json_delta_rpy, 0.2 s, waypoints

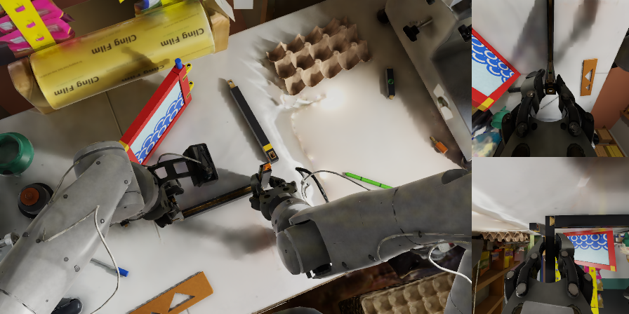R 425 -154 52, 66 1 -75, 1 100 2, 19. L 433 32 141, 0 -26 -97, -100 2 -1, 19. Camera 200 2 1063, 28 -12 -95, -39 -92 0

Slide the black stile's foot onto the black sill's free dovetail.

{"right": {"position": {"x": -0.9, "y": -0.1, "z": -0.6}, "rotation": {"roll": 0.0, "pitch": 0.2, "yaw": 0.0}, "grip": 0.27}, "left": {"position": {"x": 0.1, "y": -0.1, "z": 0.0}, "rotation": {"roll": -0.1, "pitch": 0.1, "yaw": 0.0}, "grip": 0.04}}
